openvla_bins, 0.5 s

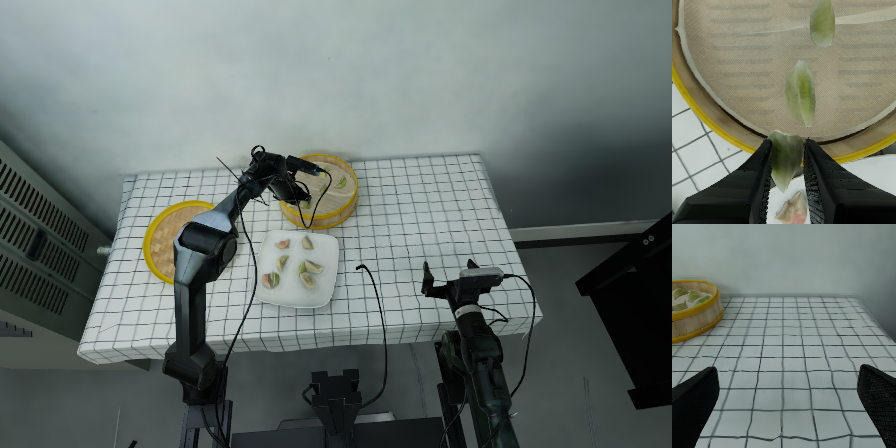R 269 101 837, -5 -65 76, 100 -6 1, 99. L -126 -70 1019, 13 31 94, 90 36 -24, 20. Camera 916, -2 -55 -83

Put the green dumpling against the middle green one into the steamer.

128 128 128 128 128 128 255 129 86 163 141 127 114 43
